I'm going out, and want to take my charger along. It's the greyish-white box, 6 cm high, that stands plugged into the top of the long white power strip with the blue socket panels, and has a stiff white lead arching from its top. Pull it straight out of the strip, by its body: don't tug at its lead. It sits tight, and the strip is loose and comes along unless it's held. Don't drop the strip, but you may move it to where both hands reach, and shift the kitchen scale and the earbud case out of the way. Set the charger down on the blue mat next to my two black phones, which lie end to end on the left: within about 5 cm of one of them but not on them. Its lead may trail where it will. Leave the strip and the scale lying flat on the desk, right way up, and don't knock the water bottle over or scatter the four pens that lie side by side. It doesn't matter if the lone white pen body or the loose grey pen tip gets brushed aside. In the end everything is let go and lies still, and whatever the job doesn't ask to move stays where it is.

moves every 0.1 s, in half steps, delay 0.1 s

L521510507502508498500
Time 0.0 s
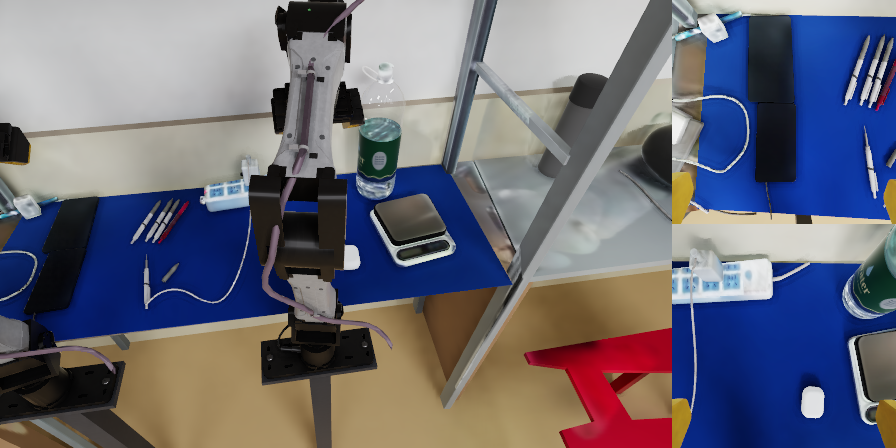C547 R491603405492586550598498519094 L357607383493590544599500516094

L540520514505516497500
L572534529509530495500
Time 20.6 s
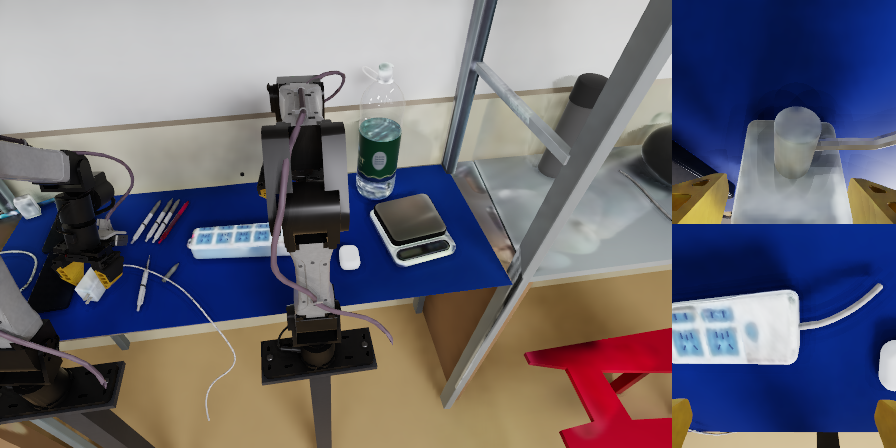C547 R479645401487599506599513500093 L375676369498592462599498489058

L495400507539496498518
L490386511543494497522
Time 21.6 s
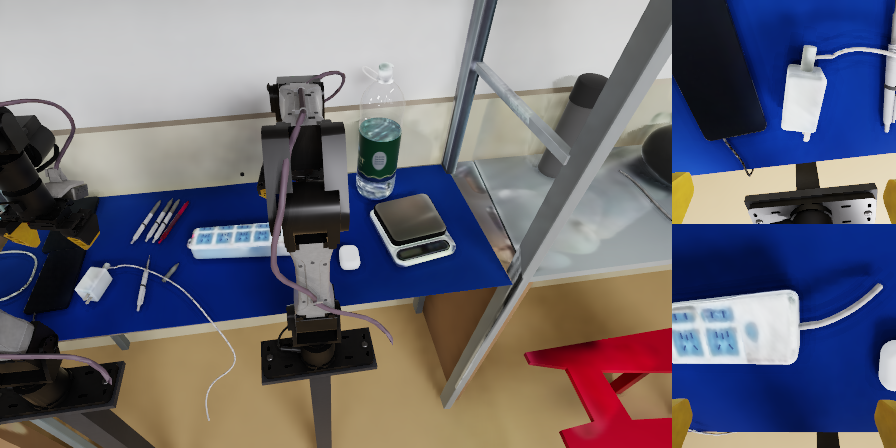C547 R479645401487599506599513500093 L372647371500600494600499495093

L501488506507504497500
L501488506506502499500
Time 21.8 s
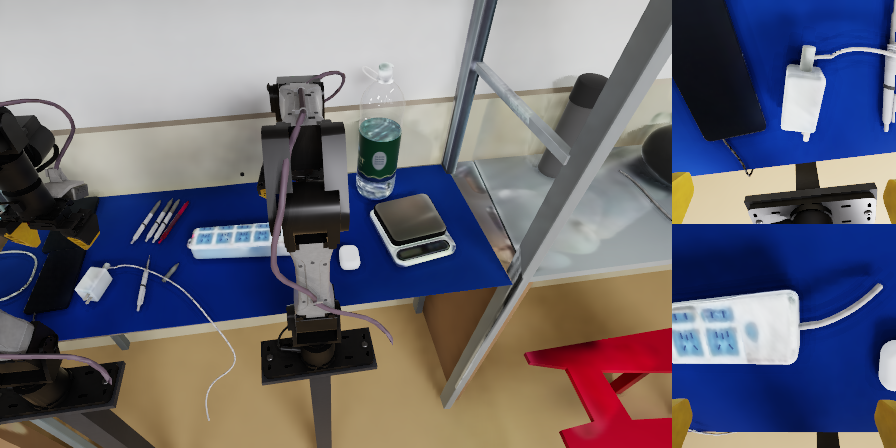C547 R479645401487599506599513500093 L372647372501600494600499494093

L501492506
L501496504
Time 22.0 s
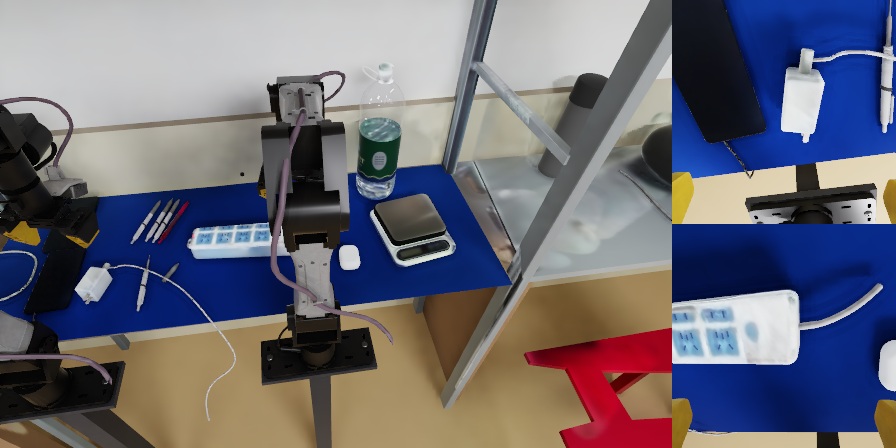C547 R479645401487599506599513500093 L372646372501600496600499494093

hold
hold
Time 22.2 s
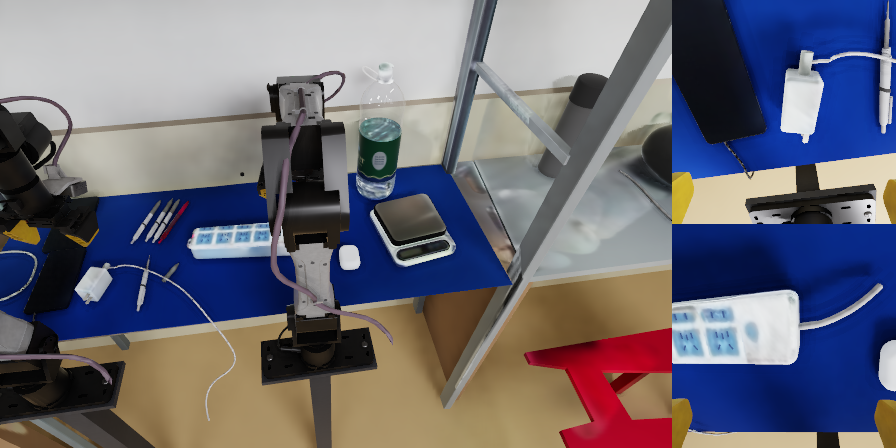C547 R479645401487599506599513500093 L372646372501600497600499494093

hold
hold
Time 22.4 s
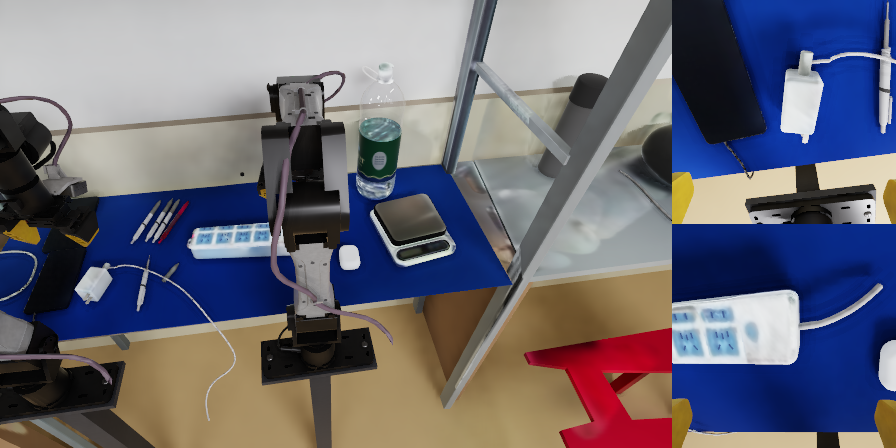C547 R479645401487599506599513500093 L372646372501600497600498494093

hold
hold
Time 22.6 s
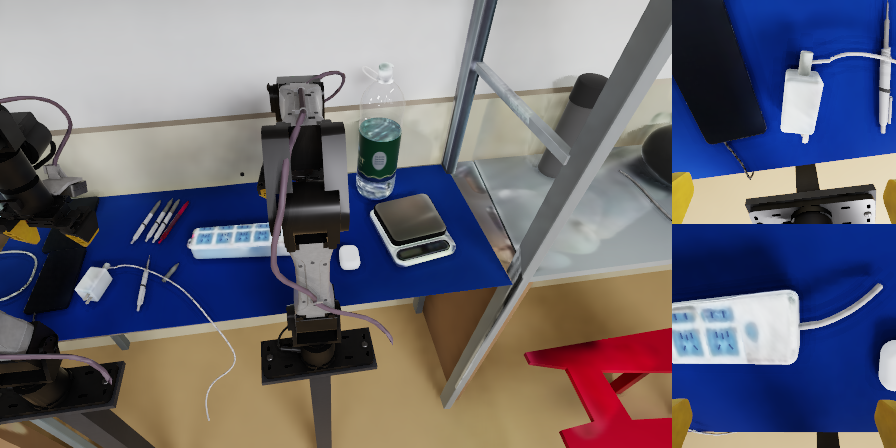C547 R479645401487599506599513500093 L372646372501600497600498494093

hold
hold
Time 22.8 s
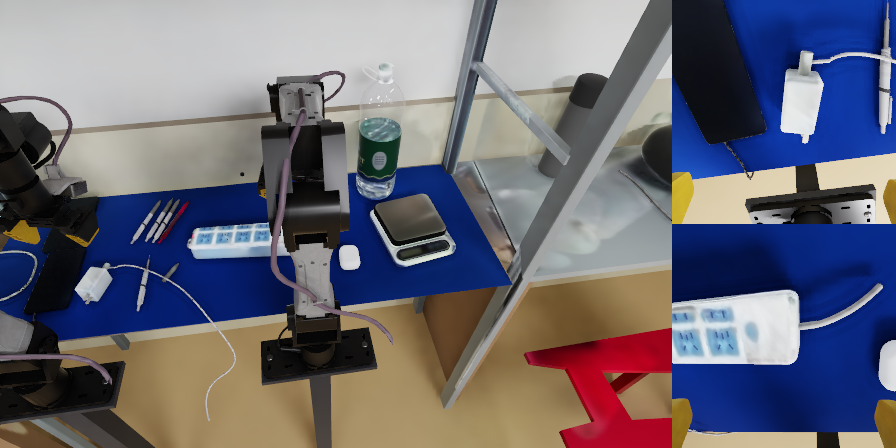C547 R479645401487599506599513500093 L372646372501600497600498494093

hold
hold
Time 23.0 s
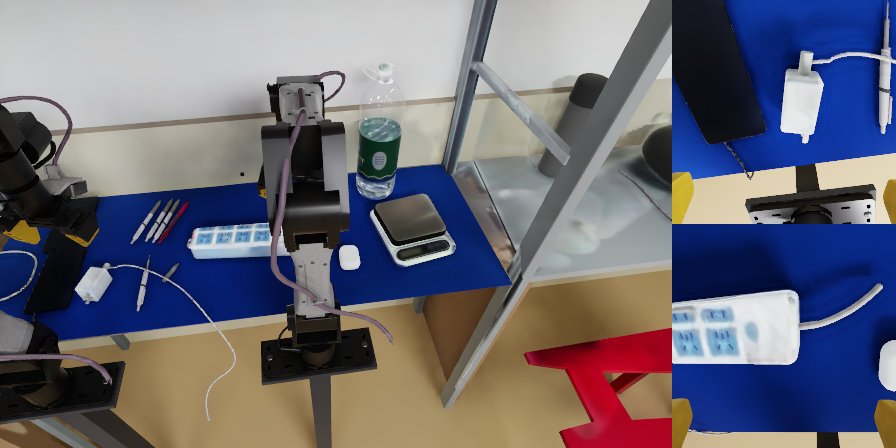C547 R479645401487599506599513500093 L372646372501600497600498494093

hold
hold
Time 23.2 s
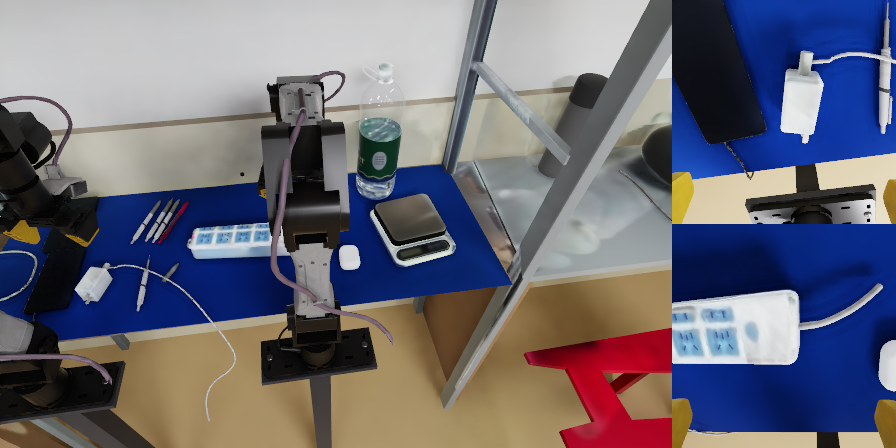C547 R479645401487599506599513500093 L372646372501600497600498494093

done
